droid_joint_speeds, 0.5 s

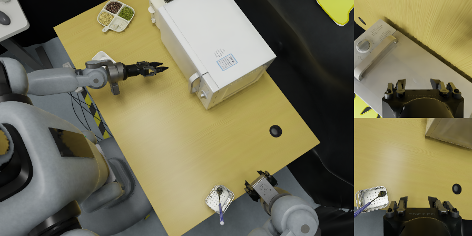R joints -21 31 -9 94 -9 -10 -87, 490 -308 243, 16 30 -94, 96 17 22, 48. L joints 102 -61 -29 -112 114 -1 7, 450 262 128, 92 -17 -35, -9 79 -61, 56. Camera 257 -193 1120, 12 22 -97, 87 -50 0

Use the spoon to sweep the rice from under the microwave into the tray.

[-0.46, -0.73, 0.01, 0.46, 0.57, -0.98, 0.48, 0.54, -0.33, 0.04, 0.43, 0.51, 0.91, 0.34, 0.01, 0.54]
